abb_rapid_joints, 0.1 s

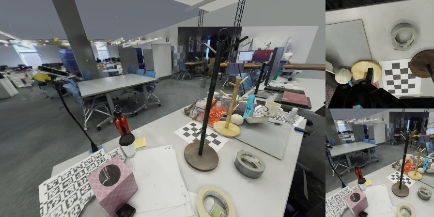R joints -9 -25 -4 -155 -6 145 2, 434 -102 323, 25 -8 -96, 18 98 -4, 87. Camera 519 408 489, 70 -54 -46, -63 -77 -6
MoveAbsJ [-8.6,-25.0,-4.4,-154.5,-6.3,145.0,2.0], vmax, fine, tool0;
g_MoveTo 87.0;

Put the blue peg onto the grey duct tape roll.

MoveAbsJ [-8.1,-20.2,-9.6,-152.6,-5.2,151.1,-5.7], vmax, fine, tool0;
